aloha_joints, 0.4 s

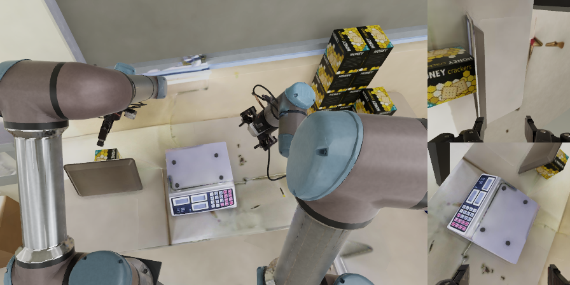R joints 93 -71 124 -151 -68 48, 514 -52 449, 14 36 -92, 70 62 35, 88. L joints 95 -42 88 -99 -67 -100, 514 522 333, -56 38 -74, -83 -19 53, 50. Camera -53 23 1322, 52 5 -85, 9 -100 0
[1.667, -0.730, 1.541, -1.736, -1.173, -1.747, 0.57, 1.620, -1.246, 2.163, -2.635, -1.191, 0.835, 1.00]

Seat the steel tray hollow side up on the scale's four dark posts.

[1.680, -0.716, 1.482, -1.644, -1.112, -1.705, 0.57, 1.574, -1.376, 2.218, -2.586, -1.157, 0.804, 1.00]
